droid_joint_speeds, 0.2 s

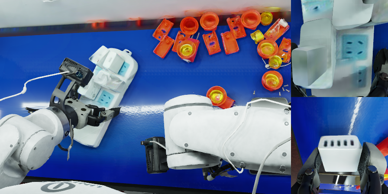R joints -31 -49 -2 -124 -42 -12 88, 211 -108 53, 0 -1 -100, 99 16 -1, 62. L joints 98 -53 -62 -117 65 12 -49, 313 181 14, 49 -23 -84, -42 -91 0, 107. Camera 155 -201 848, 19 29 -94, 6 -96 -29

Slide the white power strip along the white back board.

[0.40, -0.35, -0.61, 0.28, 0.05, 0.34, -0.04, 0.67, -0.26, 0.22, -0.06, 0.22, -0.28, -0.67, 0.08, 0.27]
